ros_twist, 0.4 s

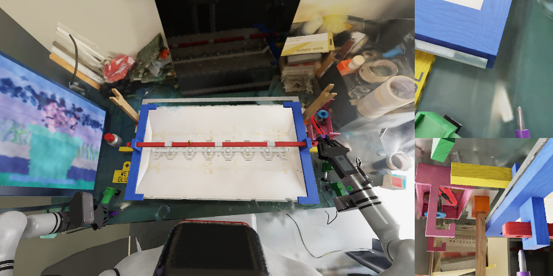R 349 -358 183, 94 19 -29, -20 98 -1, 13. L 87 439 17, 5 -19 -98, -96 -26 0, 14. Camera 146 -4 750, 35 6 -94, 2 -100 -6

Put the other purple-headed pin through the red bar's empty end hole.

right_twist: {linear: {x: -0.003, y: -0.001, z: -0.024}, angular: {x: -0.01, y: 0.06, z: 0.00}}
right_gripper: {position: 0.000}
left_twist: {linear: {x: 0.000, y: 0.000, z: 0.000}, angular: {x: 0.00, y: 0.00, z: 0.00}}
left_gripper: {position: 0.000}
